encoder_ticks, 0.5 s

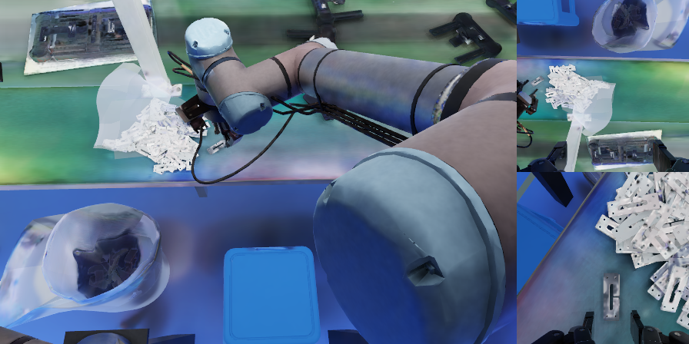R joints 117 -58 95 -127 -90 83, 507 88 32, 0 -1 -100, 82 57 -1, 41. L joints 73 -125 112 -102 -82 -16, 375 377 416, 46 -1 -89, -1 100 -1, 88. Camera 86 26 738, 41 -2 -91, -3 -100 1
3383,1386,3128,607,1027,2994,41,2873,620,3327,882,1111,1865,88

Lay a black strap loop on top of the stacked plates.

3182,1341,3172,568,955,2807,40,2873,620,3327,882,1111,1865,88
